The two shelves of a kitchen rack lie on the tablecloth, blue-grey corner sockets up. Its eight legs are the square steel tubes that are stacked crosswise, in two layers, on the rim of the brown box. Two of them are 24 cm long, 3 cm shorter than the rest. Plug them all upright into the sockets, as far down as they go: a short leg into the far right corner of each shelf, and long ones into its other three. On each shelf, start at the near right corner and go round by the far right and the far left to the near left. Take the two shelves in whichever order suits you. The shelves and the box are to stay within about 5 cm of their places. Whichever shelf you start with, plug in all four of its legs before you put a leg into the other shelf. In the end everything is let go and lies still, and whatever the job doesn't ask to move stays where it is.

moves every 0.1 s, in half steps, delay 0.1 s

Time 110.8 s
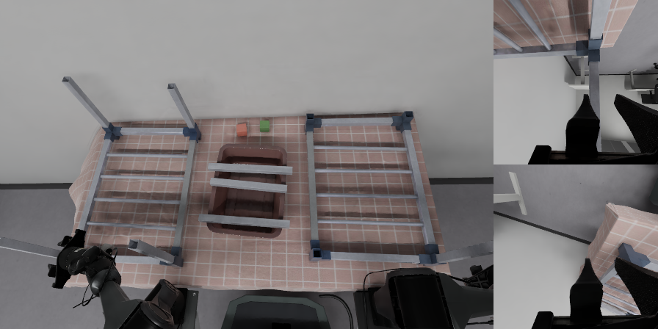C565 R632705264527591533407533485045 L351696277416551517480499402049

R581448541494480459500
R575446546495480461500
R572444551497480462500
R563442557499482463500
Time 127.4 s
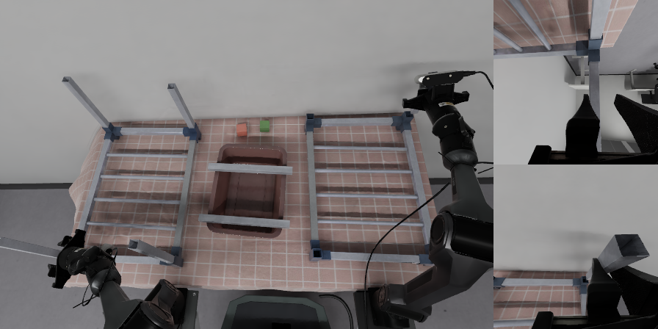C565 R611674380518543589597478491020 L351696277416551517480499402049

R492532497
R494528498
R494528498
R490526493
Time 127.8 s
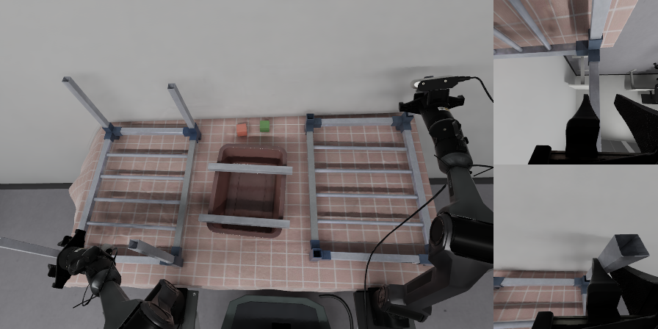C565 R610676380519541589597478490020 L351696277416551517480499402049

R485526490
R480526487496496502490
R477526484495496504490
R477524484495496504490
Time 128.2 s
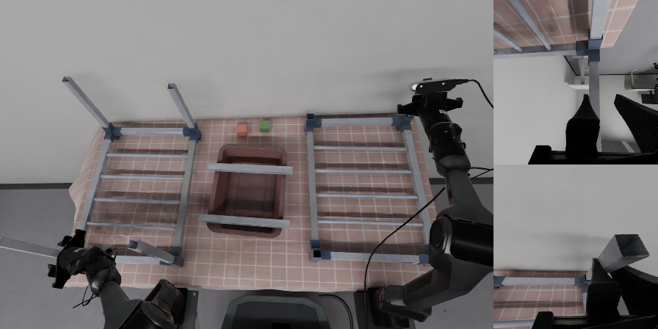C565 R609676378519540590597477489020 L351696277416551517480499402049

R477520484495496504490
R477518487495496504490
R476516489495496504490
R481518497496496507490
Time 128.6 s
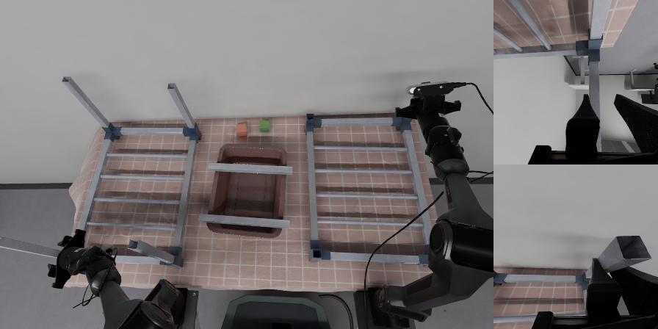C565 R607676376520540589597476489020 L351696277416551517480499402049

R483518503493494510490
R489520505492494512490
R494520505489496512490
R505520521482494519490
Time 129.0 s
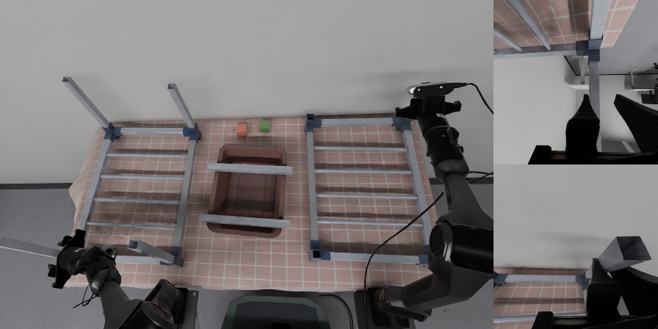C565 R607676376520540589597477489020 L351696277416551517480499402049

R520518535476494528490
R515522527479496524490
R521528522478498521490
R527526521479500517490
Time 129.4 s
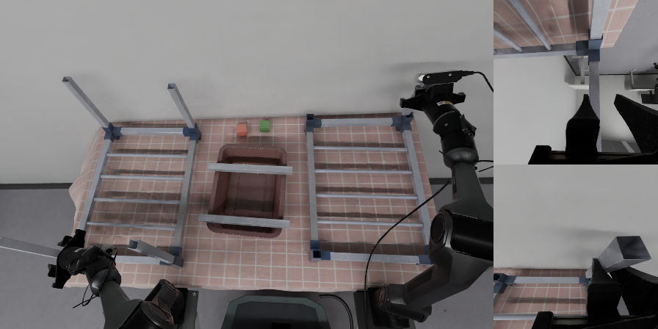C565 R609674381513548587599486493020 L351696277416551517480499402049

R528526519480500515490
R526528515481500514490
R525530512482500512490
R522530510483500510490
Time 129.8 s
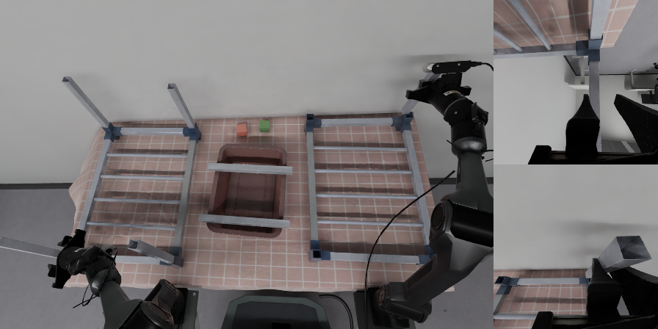C565 R613674385509554584600493494020 L351696277416551517480499402049

R520530509484500509490
R517532504487500508490
R517532504487500508490
R518532505487500508490
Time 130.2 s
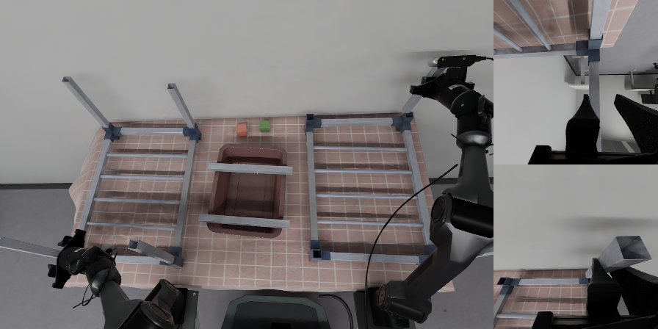C565 R615674387507557582600497494020 L351696277416551517480499402049

R518532505484500509490
R515534503486500507490
R511534498489500505490
R508534496491500503490
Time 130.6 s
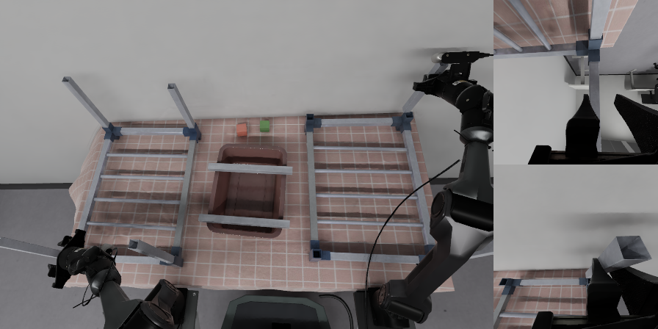C565 R616674388505559581600499495020 L351696277416551517480499402049

R508534496491500503490
R508532496491500503490
R508532496491502503490
R508532496491500503490
R505530496492500502490
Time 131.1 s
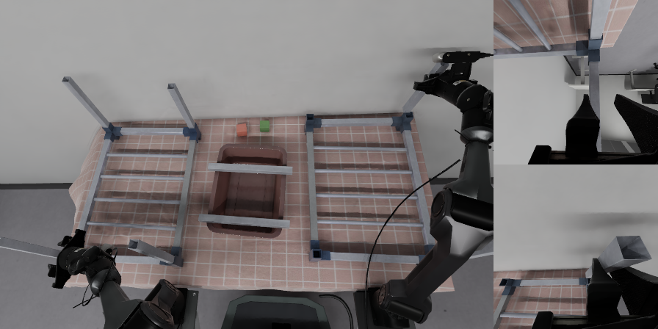C565 R617674388505559581600500494020 L351696277416551517480499402049

R502528497492500502490
R502526497493500500490
R501526496493498500490
R501524496493498500490
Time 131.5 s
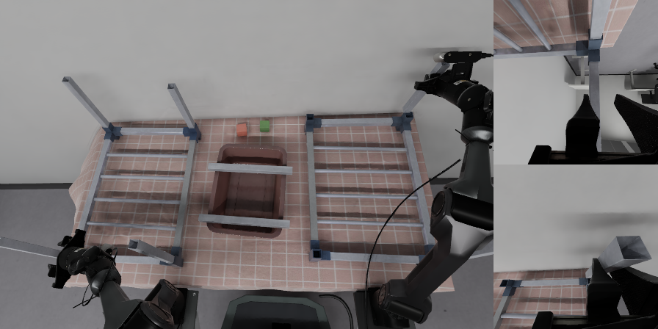C565 R617674388505559581600501493020 L351696277416551517480499402049

R502522497493498500490
R501520498
R499520497
R499518497
R501518496
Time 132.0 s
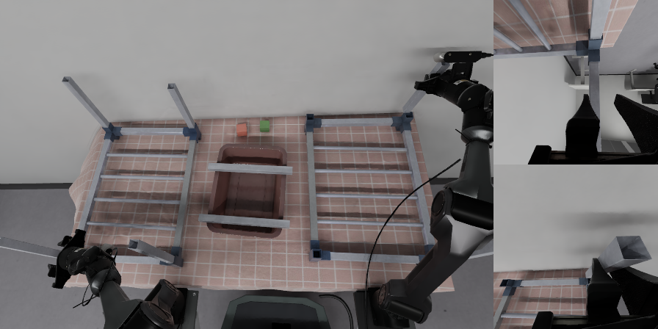C565 R617674388505559581600501494020 L351696277416551517480499402049

R501518496
R499518497
R499518497
R499516497
R499516497
R499516497
R499518497
R499518497
R501502496
R501488496
R499474494
R499460494
R493456488508500491490
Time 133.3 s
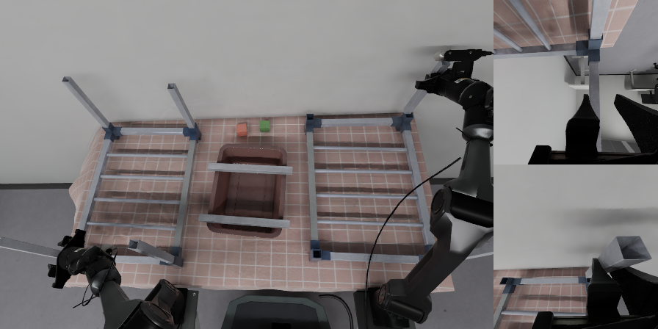C565 R617674388504562578600500494020 L351696277416551517480499402049

R487452484521502483490
R481448482528500476490
R478440485535500470490
R477434487536500469490
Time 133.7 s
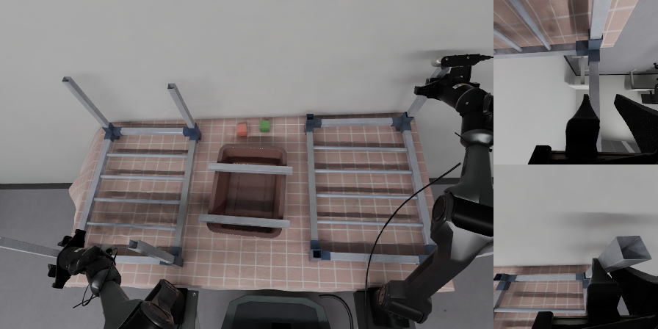C565 R616674384509559580600493494020 L351696277416551517480499402049

R482428488539500468490
R487434494535502478490
R492438497529502486490
R494442501523504494490
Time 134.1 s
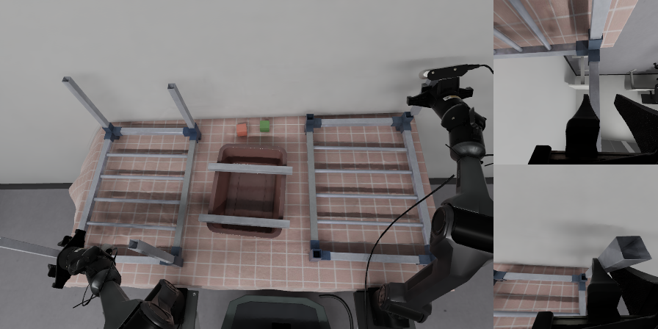C565 R614675382514551585598480496020 L351696277416551517480499402049

R496442502521504497490
R496446502520504499490
R494450501518504498490
R496450502517504500490
